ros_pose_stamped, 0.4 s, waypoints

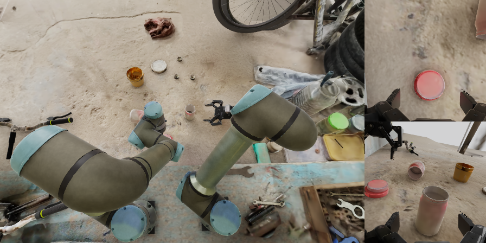R 535 -182 116, 20 90 -38, 97 -15 18, 87. L 404 75 126, -2 -2 -100, 100 -6 -1, 87. Camera 73 -5 1132, 38 -4 -93, -5 -100 2
right_pose: {position: {x: 0.5350, y: -0.1819, z: 0.1156}, orientation: {x: -0.596, y: -0.579, z: -0.467, w: 0.304}}
right_gripper: {position: 0.0874}
left_pose: {position: {x: 0.4041, y: 0.0749, z: 0.1260}, orientation: {x: 0.729, y: 0.685, z: -0.015, w: 0.003}}
left_gripper: {position: 0.0875}

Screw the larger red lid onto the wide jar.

right_pose: {position: {x: 0.5571, y: -0.1663, z: 0.0817}, orientation: {x: -0.629, y: -0.524, z: -0.440, w: 0.369}}
left_pose: {position: {x: 0.4065, y: 0.0580, z: 0.0793}, orientation: {x: 0.769, y: 0.640, z: 0.001, w: 0.001}}
